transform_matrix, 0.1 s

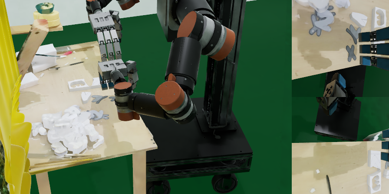R 375 -93 92, -10 -10 -99, -40 -91 13, 139, tips -102 -33 150, -163 -199 128, -133 -216 127, -103 -233 125. L 363 268 75, -8 8 -99, 61 -78 -11, 57, tips -102 59 139, -109 131 141, -81 146 139, -51 156 134. Base. Camera 478 1848 1107, -11 -82 -56, -99 13 0
right matrix: 0.910 -0.403 -0.095 0.375 -0.411 -0.906 -0.099 -0.093 -0.047 0.129 -0.990 0.092; gripper: 0.139; thumb: -0.102 -0.033 0.150; index: -0.163 -0.199 0.128; middle: -0.133 -0.216 0.127; ring: -0.103 -0.233 0.125
left matrix: 0.784 0.615 -0.085 0.363 0.620 -0.781 0.076 0.268 -0.019 -0.112 -0.993 0.075; gripper: 0.057; thumb: -0.102 0.059 0.139; index: -0.109 0.131 0.141; middle: -0.081 0.146 0.139; ring: -0.051 0.156 0.134
base: 0.000 0.000 0.000

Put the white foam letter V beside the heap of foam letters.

right matrix: 0.973 -0.216 -0.080 0.318 -0.223 -0.969 -0.106 -0.134 -0.055 0.121 -0.991 0.129; gripper: 0.142; thumb: -0.102 -0.034 0.149; ring: -0.103 -0.233 0.126
left matrix: 0.784 0.615 -0.085 0.363 0.620 -0.781 0.076 0.267 -0.019 -0.112 -0.993 0.075; gripper: 0.059
